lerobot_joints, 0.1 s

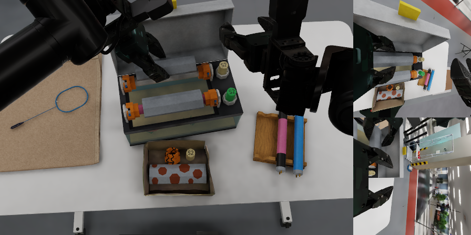R joints -62 -54 61 -117 -94 24 -54, 609 -145 309, 89 14 -44, 15 -99 -1, 66. L joints -83 26 -81 -73 33 46 -55, 581 30 183, 7 -49 -87, -99 -16 1, 52. Camera 152 5 824, 41 0 -91, -2 -100 -1
{"right_j1.pos": -61.6, "right_j2.pos": -54.0, "right_j3.pos": 61.2, "right_j4.pos": -117.4, "right_j5.pos": -94.3, "right_j6.pos": 24.3, "right_j7.pos": -54.3, "right_grip.pos": 70, "left_j1.pos": -83.2, "left_j2.pos": 26.1, "left_j3.pos": -81.0, "left_j4.pos": -72.6, "left_j5.pos": 33.2, "left_j6.pos": 46.0, "left_j7.pos": -55.0, "left_grip.pos": 55}

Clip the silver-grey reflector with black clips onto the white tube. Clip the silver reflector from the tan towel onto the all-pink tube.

{"right_j1.pos": -61.6, "right_j2.pos": -54.0, "right_j3.pos": 61.2, "right_j4.pos": -117.4, "right_j5.pos": -94.3, "right_j6.pos": 24.3, "right_j7.pos": -54.3, "right_grip.pos": 71, "left_j1.pos": -81.4, "left_j2.pos": 25.6, "left_j3.pos": -81.3, "left_j4.pos": -70.8, "left_j5.pos": 33.1, "left_j6.pos": 43.9, "left_j7.pos": -54.9, "left_grip.pos": 12}
